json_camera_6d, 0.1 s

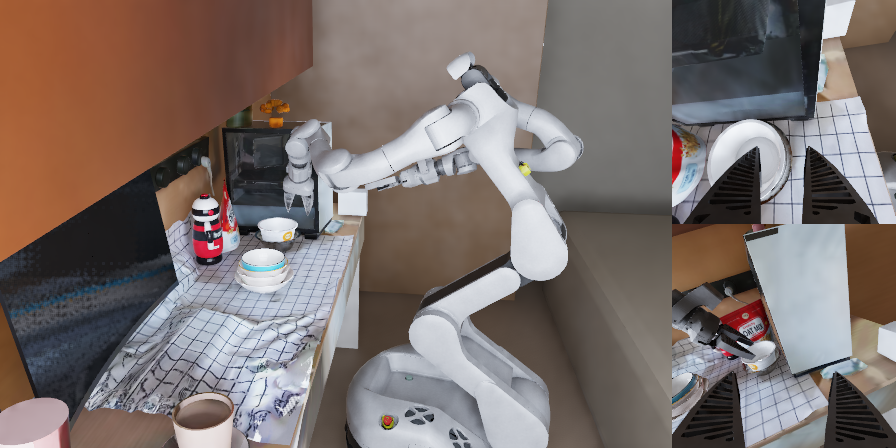R 136 -131 2173, -89 26 38, 39 -4 92, 119. L -134 -51 2166, -6 63 77, 97 21 -10, 60. Base. Camera 850, 0 -94 -34
{"right": {"position": [0.136, -0.131, 2.173], "rotation": [-0.252, -0.965, 0.068, 0.386, -0.035, 0.922], "gripper": 0.119}, "left": {"position": [-0.134, -0.051, 2.166], "rotation": [0.221, -0.749, 0.625, 0.974, 0.206, -0.097], "gripper": 0.060}, "base": [0.000, 0.000, 0.000]}

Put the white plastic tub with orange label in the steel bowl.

{"right": {"position": [0.136, -0.131, 2.173], "rotation": [-0.252, -0.965, 0.068, 0.386, -0.035, 0.922], "gripper": 0.119}, "left": {"position": [-0.123, -0.071, 2.148], "rotation": [0.213, -0.749, 0.628, 0.975, 0.200, -0.092], "gripper": 0.070}, "base": [0.000, 0.000, 0.000]}
